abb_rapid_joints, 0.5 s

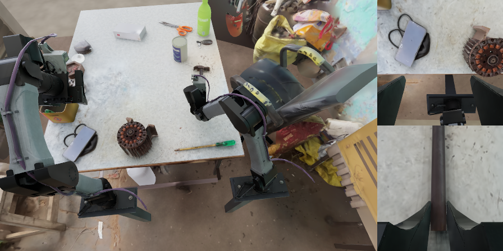R joints 33 124 65 27 41 18, 475 -117 23, 89 -19 -41, -17 -98 8, 20. L joints 10 84 111 -86 4 11, 275 351 322, 51 1 -86, -2 -100 -3, 87. Camera -158 -12 861, 48 -3 -87, -9 -100 -2
T_ROB_R: MoveAbsJ [33.5,124.0,64.5,26.5,40.5,17.9], vmax, fine, tool0;
T_ROB_R: g_MoveTo 20.2;
T_ROB_L: MoveAbsJ [10.3,84.2,110.5,-86.3,4.5,10.8], vmax, fine, tool0;
T_ROB_L: g_MoveTo 87.0;

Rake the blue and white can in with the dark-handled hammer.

T_ROB_R: MoveAbsJ [30.6,126.8,72.3,26.2,34.2,15.6], vmax, fine, tool0;
T_ROB_R: g_MoveTo 0.0;
